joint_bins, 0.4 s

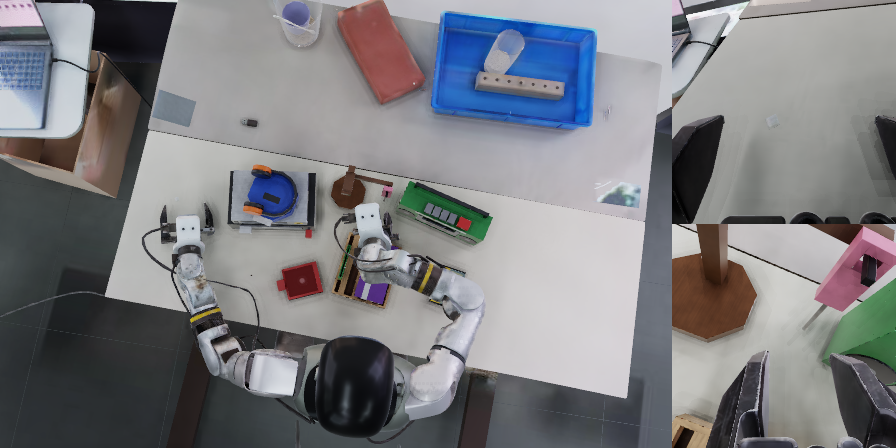R joints -71 -32 70 -5 105 30 -76, 343 -19 73, 72 -3 -69, 22 -94 26, 32. L joints -4 34 27 17 -10 15 -15, 310 410 31, 87 32 -36, 24 -94 -25, 81. Camera 106 41 1333, 16 2 -99, 14 -99 0

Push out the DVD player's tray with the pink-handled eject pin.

157 136 94 124 101 104 110 103 128 128 128 128 128 128 128 255
